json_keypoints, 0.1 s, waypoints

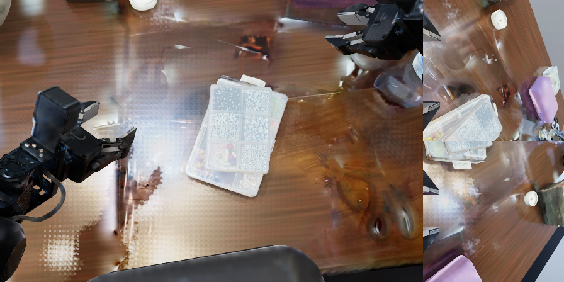R 493 -276 152, 45 52 -73, 79 -60 7, 40. L 390 121 148, 56 -54 -63, -70 -72 0, 70. Camera 145 -23 867, 26 -1 -97, -14 -99 -2
{"right": {"points": [438.3, -337.8, 238.6, 469.1, -257.7, 149.5, 516.6, -293.8, 153.6]}, "left": {"points": [323.4, 186.4, 223.1, 359.0, 89.1, 147.7, 421.9, 153.7, 147.9]}}

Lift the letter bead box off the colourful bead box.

{"right": {"points": [453.4, -333.2, 237.7, 485.4, -256.9, 147.9, 522.4, -281.6, 151.2]}, "left": {"points": [313.2, 173.1, 224.6, 349.4, 78.9, 147.8, 407.4, 137.0, 147.8]}}
